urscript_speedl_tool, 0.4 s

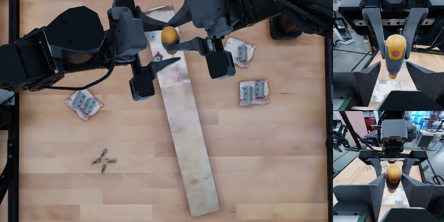R 8 475 139, -84 50 -20, -23 0 97, 31. L 5 510 138, 91 35 21, 23 -1 -97, 59. Camera 750, 0 100 2, 100 0 0

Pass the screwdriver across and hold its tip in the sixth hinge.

speedl(in_tool([0.001, 0.000, 0.000, 0.00, 0.00, 0.00]), a=5) # right
rq_move(197) # right
speedl(in_tool([-0.001, 0.000, 0.000, 0.00, 0.00, 0.00]), a=5) # left
rq_move(7) # left
